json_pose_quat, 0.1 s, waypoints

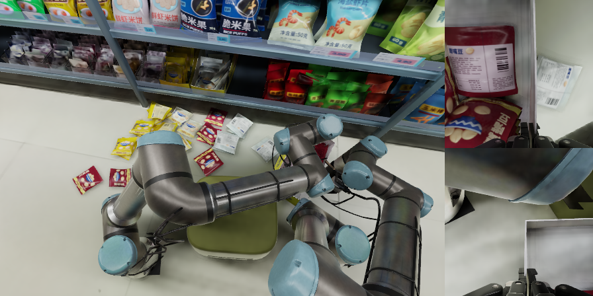R 216 -331 107, -16 38 -91, 57 79 23, 4. L 406 -282 160, 33 4 -94, 57 79 23, 4. Camera -39 23 1003, 46 0 -89, -4 -100 -2
{"right": {"position": [0.216, -0.331, 0.107], "rotation": [0.135, -0.280, -0.936, -0.165], "gripper": 0.004}, "left": {"position": [0.406, -0.282, 0.160], "rotation": [0.150, 0.317, 0.934, 0.073], "gripper": 0.004}}

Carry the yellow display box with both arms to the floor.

{"right": {"position": [0.216, -0.329, 0.101], "rotation": [0.135, -0.281, -0.936, -0.165], "gripper": 0.003}, "left": {"position": [0.406, -0.281, 0.158], "gripper": 0.002}}
